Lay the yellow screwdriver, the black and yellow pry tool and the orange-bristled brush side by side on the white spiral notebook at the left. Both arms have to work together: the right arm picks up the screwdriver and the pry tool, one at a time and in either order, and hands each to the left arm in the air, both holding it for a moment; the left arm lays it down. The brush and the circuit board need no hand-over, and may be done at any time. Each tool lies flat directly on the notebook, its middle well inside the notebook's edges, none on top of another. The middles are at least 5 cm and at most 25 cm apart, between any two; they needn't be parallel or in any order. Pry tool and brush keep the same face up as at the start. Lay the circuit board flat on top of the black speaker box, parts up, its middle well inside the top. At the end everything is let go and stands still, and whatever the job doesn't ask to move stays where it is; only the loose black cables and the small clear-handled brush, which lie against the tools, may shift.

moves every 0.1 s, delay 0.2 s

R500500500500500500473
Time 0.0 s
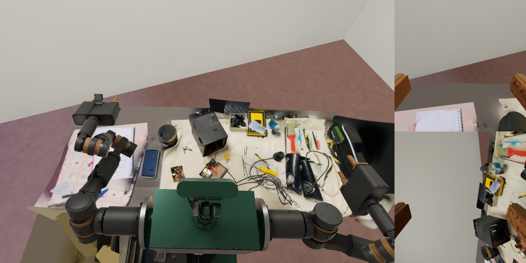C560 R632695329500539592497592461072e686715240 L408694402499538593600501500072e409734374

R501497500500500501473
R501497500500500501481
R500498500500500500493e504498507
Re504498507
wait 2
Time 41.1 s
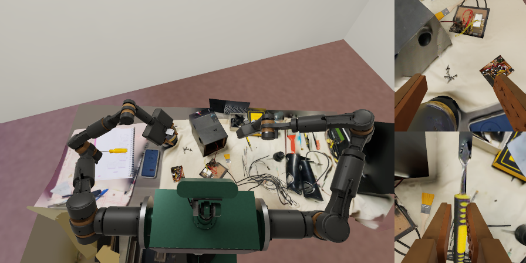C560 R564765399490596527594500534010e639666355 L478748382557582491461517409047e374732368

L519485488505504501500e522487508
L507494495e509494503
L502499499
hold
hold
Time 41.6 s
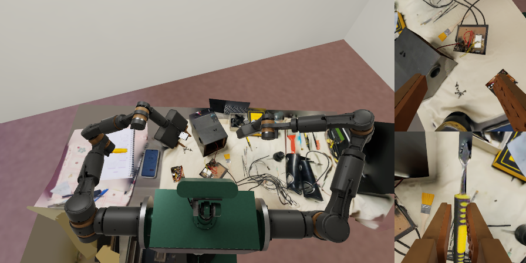C560 R564765399490596527594500534010e638666355 L491739375555584494453525415047e389724375

hold
Re499499500
R498499499499503501491e496497500
R494498497498507501491e492495500
R491496496498509501491e486492500
R488495495498512502491e482488499
R486494494497515502491e479486498
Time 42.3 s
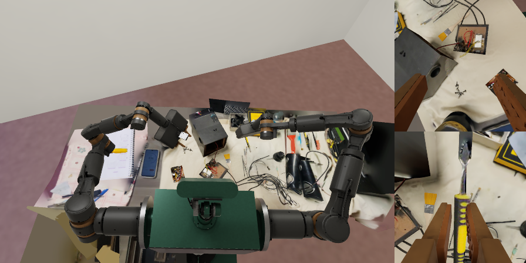C560 R563764398492596525597502525010e635664355 L491739375555584494453525415047e389724375

R484493493496517502491e475484497
R482492492497520502491e471482495
R481491491497522502491e468480493
R479490490497524503491e466480490
R477489489498526503491e464479488
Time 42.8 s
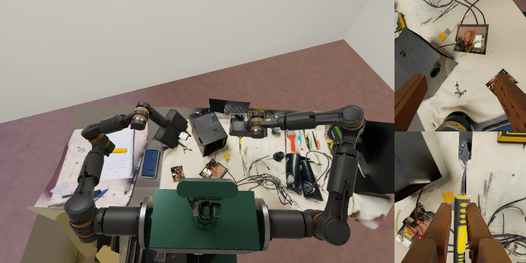C560 R555761393496598521599506488010e621656353 L491739375555584494453525415047e389724375

R477489488498527503491e462480485
R476489487499528503491e460480483
R475489487499529503491e458481480
R474490486500530503491e457483478
R474490486501531503491e457485475
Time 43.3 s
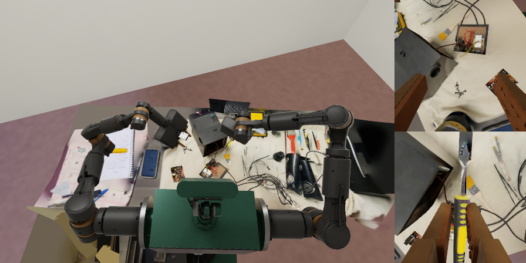C560 R542756387501598518578511439010e602646345 L491739375555584494453525415047e389724375

R473491485501530504491e458487473
R473492486502530504491e459489472
R473494486502530504491e460492471
R474495486503529504491e462494470
R475496486503527505491e465496470
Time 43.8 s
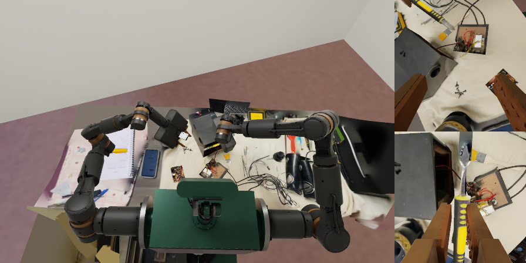C560 R528752379504598518529516406010e580639332 L491739375555584494453525415047e389724375

R476497487503525505491e468498470
R477498489504524505491e470501472
R478500489504522505491e473502474
R481500490503520505491e475503476
R483501492502517504491e479504478
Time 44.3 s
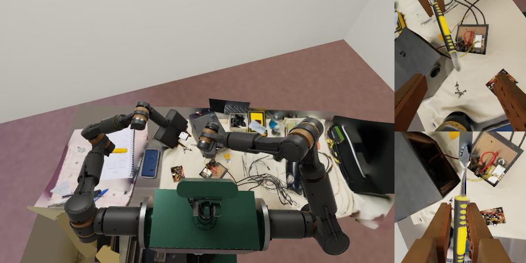C560 R515750372505597522480522405010e564638318 L491739375555584494453525415047e389724375

R485501494502514504491e482504482
R488501494502511503491e487503486
R492500496502508502491e491502489
R495500498501504501491e495501494
Re498501498
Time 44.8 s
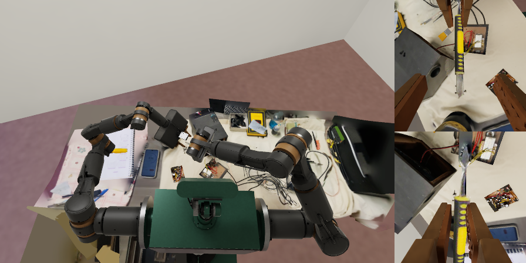C560 R508751369504597524455523414010e555640310 L491739375555584494453525415047e389724375

hold
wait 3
R493489501e500499499
R480467503e500499499
R477462503e500499499
R487480501e501499500
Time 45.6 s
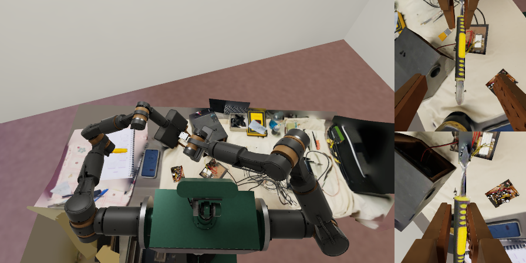C560 R504744369504597524454524415010e554640309 L491739375555584494453525415047e389724375

R497496499
hold
hold
hold
L499500500500500500460
L499500500500500500460
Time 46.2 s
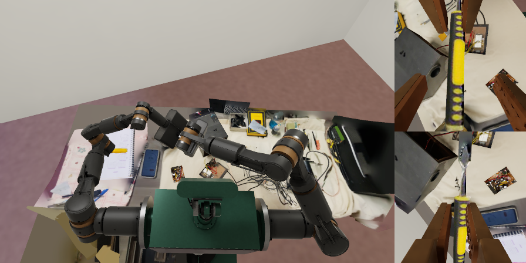C560 R500738370503597526454524415010e554640309 L491739375555584494453525415047e389724375

L500500500500500500462
L500500500500500500473
L500500500500500500484
L500500500500500500491
L500500500500500500491
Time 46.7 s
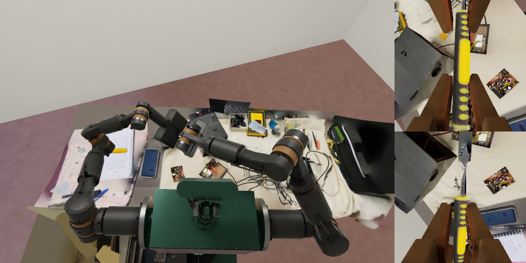C560 R500739370503597525454524414010e554640309 L491739375555584495453525415010e389724375

L500500500500500500491
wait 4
R500500500500500500519
R500500500500500500519
R500500500500500500513
Re506499508
Re506499508
hold
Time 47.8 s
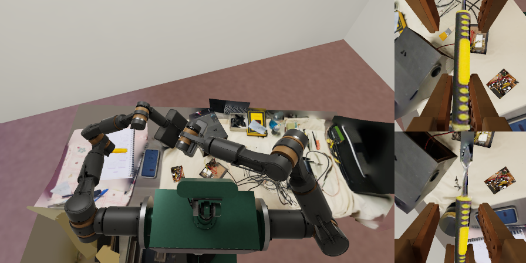C560 R500739370504596526454525415029e554640309 L491739375555584495453525415010e389724375

hold
hold
hold
hold
hold
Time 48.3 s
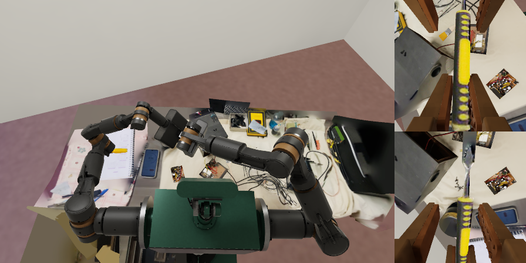C560 R500739370503597526454524415029e555640310 L491739375555584495453525415010e389724375

hold
L496503504499499501491e497501499
L485511517497497501491e487505496
L470522532494495501491e473512490
L453533543491492500491e461517484
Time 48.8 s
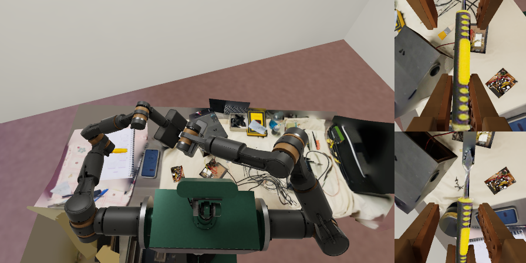C560 R500739370503597526454524415029e555640311 L488740378554584494454524414010e385726373

L436542550490490500491e452519478
L419551551489489500491e447518471
L404555547489487499491e444515465
L391556539491485499491e444511459
L383554528493485499491e446506456
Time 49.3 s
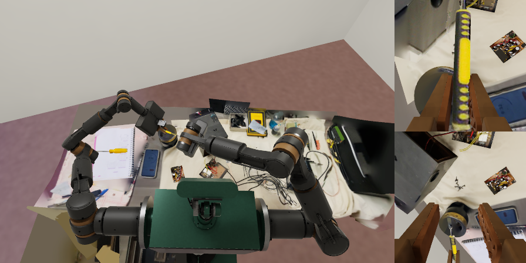C560 R500739370503597526454524415029e555640311 L453763404556582489469508405010e363732362

L381549517494485499491e451500456
L384540507496485500491e458494457
L394530499499486501491e465491461
L410521494500489501491e473490467
L431513493500492501491e482491477
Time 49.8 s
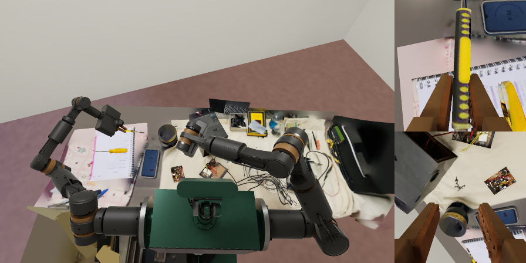C560 R500739370503597526454524415029e555640311 L394786414559581498495501400010e340733342

L460507495500495501491e490494486
L485503498e496497494
L497501499
hold
hold
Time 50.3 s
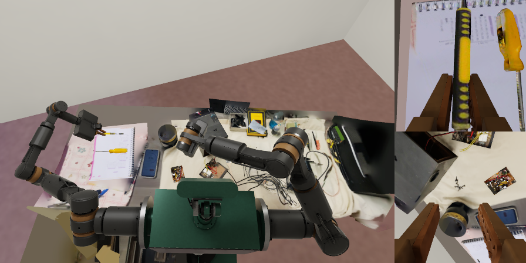C560 R500739370503597526454524415029e555640311 L374789413558582503503501400010e333731334

hold
L501515501e501503501
L501545501e504508503
L499553498e504509503
L499528497e502505502
L500506499
hold
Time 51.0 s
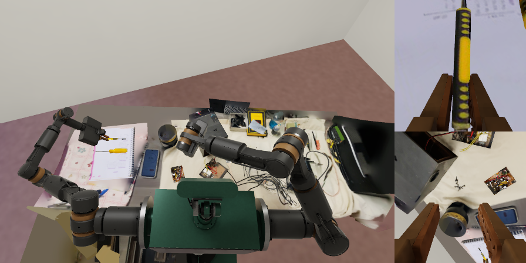C560 R500739370503597526454524415029e555640311 L374805412558582502503501400010e333733335

hold
hold
L500500499500500500539
L500500500500500500539
L500500500500500500531
L500500500500500500520
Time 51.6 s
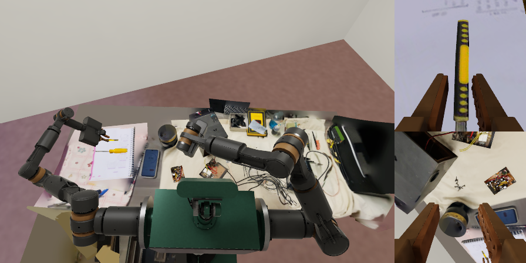C560 R500739370503597526454524415029e555640311 L374805412558581502503501400028e334733335

L500501500500500500508
L500500500
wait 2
L502481499
L505462498
L513453497
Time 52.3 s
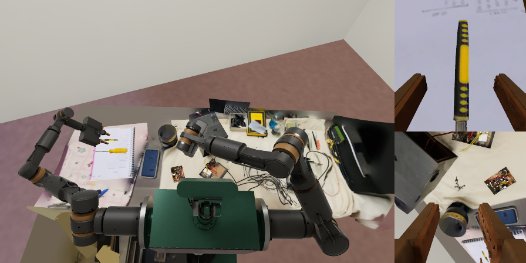C560 R500739370503597526454524415029e555640311 L376803412558581502502500400048e333731335

L522451495
L514471496
L502492499
hold
hold
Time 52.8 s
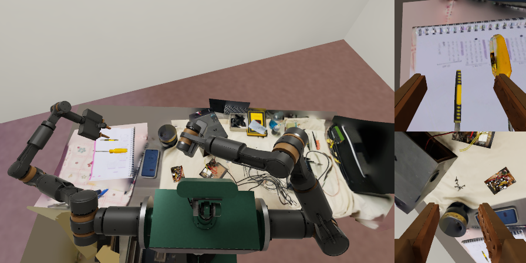C560 R500739370503597526454524415029e555640311 L382784411559581503502502400048e330724333

hold
R502500501e502499501
R506502504500503500500e504499505
R513506508500506500500e508500511
R519510511500508500500e511500517
R524514513499510500500e515501522
R528518514499512500500e518502527
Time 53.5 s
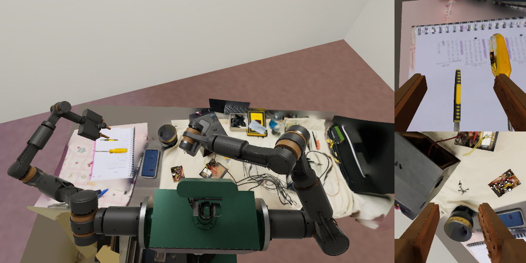C560 R505741373506597525447525419029e559640316 L382784411559581503502502400048e330724333

R531521515499513500500e521504531
R534525513498513500500e524506533
R536528511498514501500e526509535
R536532509498514501500e528511536
R535535506498514501500e529515537
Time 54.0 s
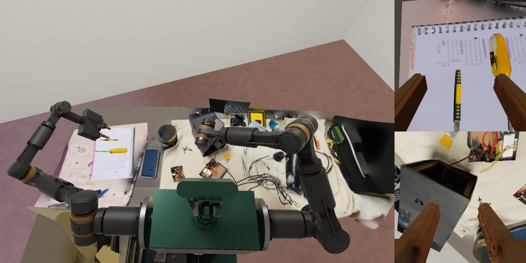C560 R522753380511597522429523434029e570643331 L382784411559581503502502400048e330724333

R533537501497514502500e531518537
R531538496497514503500e532520535
R529538493496513504500e532523533
R526538488495513504500e532525531
R523537484496513504500e530526528
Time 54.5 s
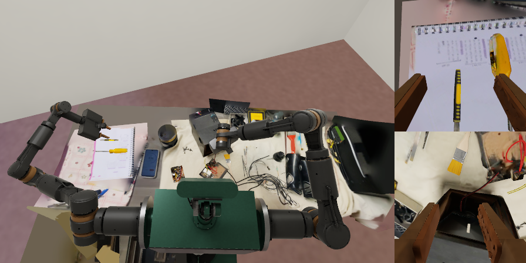C560 R539772380512598515413518454029e586652348 L382784411559581503502502400048e330724333

R519534481495511505500e529526524
R516531479495510505500e528526521
R513527478495510504500e525525518
R510523478495509504500e522523515
R507519481496507504500e519520511
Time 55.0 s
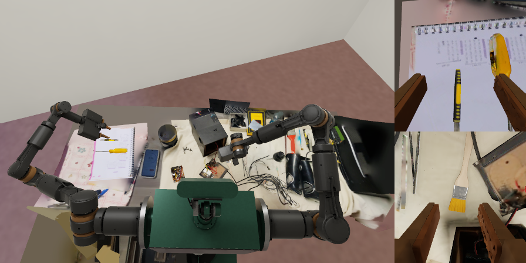C560 R548789371506600506404507473029e601664360 L382784411559581503502502400048e330724333

R506515483496506503500e515516508
R504510487497505502500e511512506
R502506492498502501500e507507503
R501502497e503502501
hold
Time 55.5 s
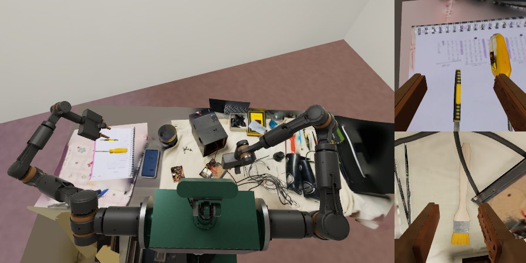C560 R551796363501600501402501482029e608672365 L382784411559581503502502400048e330724333

hold
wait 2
R497512509500501501500e498511505
R493533527500503500500e492531512
R494538529e490535513
R496521512e495519506
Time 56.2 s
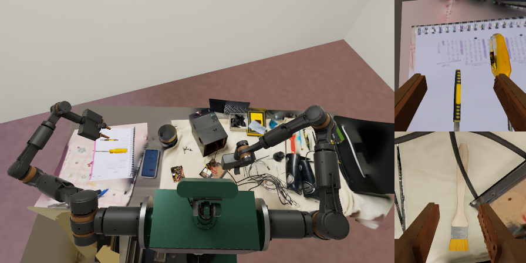C560 R549802368500600500401500484029e608676366 L382784411559581503502502400048e330724333

R499505501
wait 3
R500501501
R500502501
R500501501
R499501501
R499502501
R500500500
R500500500
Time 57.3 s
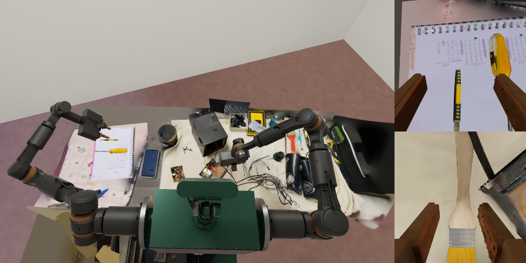C560 R549807372501600500401501484029e606684369 L382784411559581503502502400048e330724333

R500500500
hold
R500500500500500500472
R500500501500500500472
R500500500500500500481
R500500500500500500493
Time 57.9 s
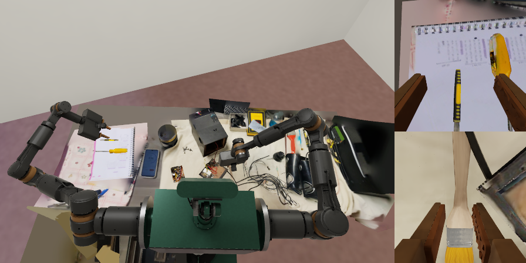C560 R548807372500600500401500484008e606684369 L382784411559581503502502400048e330724333

hold
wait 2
R505499502
R510499505
R512498507
R512497507
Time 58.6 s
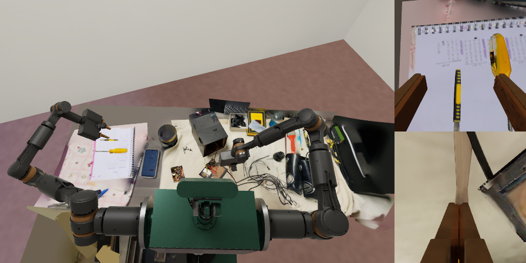C560 R550807373500600500401500484000e607683369 L382784411559581503502502400048e330724333

R511488505
R509479504
R506465501
R504455499
R496452500501492500500
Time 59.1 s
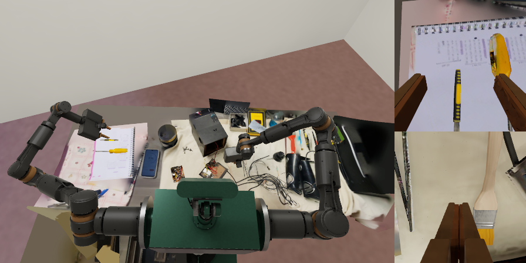C560 R555801375501600500401500484000e613679367 L382784411559581503502502400048e330724333

R490452501501483500500
R488452501500481501500
R488452501500482501500
R489452501500482501500
R488452501500481501500e496473485
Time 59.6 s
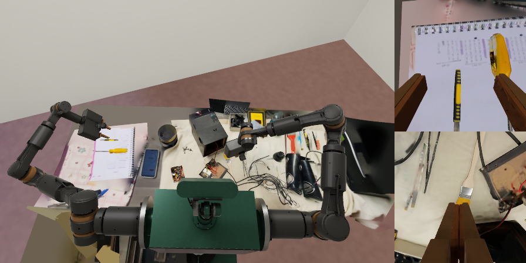C560 R552776374501600499408500461000e618668361 L382784411559581503502502400048e330724333

R493473501501490500500e493479488
R498492502
hold
hold
hold
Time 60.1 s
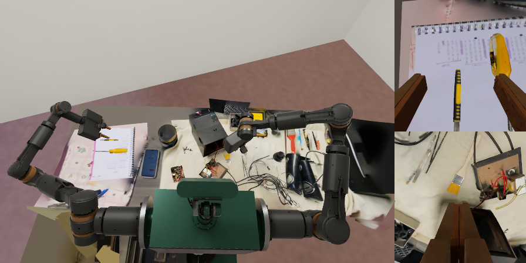C560 R549761375500600500417500444000e617660357 L382784411559581503502502400048e330724333

R500500500499500500540
R500499500500500500540
R500500500500500500533e496492495
R500500500500500500522e496493495
R500500500500499500511
hold
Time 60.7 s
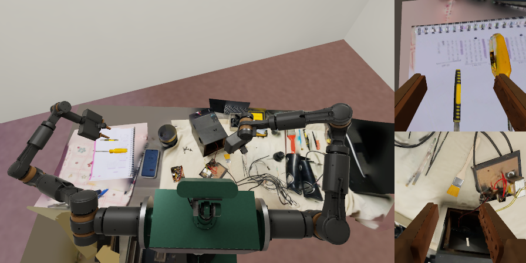C560 R549761374501600500417501444041e617659356 L382784411559581503502502400048e330724333

hold
hold
hold
Re500499500
R500501501500498500500e500500500
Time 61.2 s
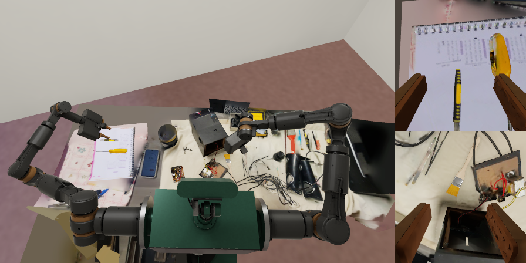C560 R549761374501600499418500443041e616659356 L382784411559581503502502400048e330724333

R500502501500495500500e500502501
R501504501500492500500e500503502
R500505501500489500500e500504503
R500506501500487500500e499505504
R500508501500485500500e499506504
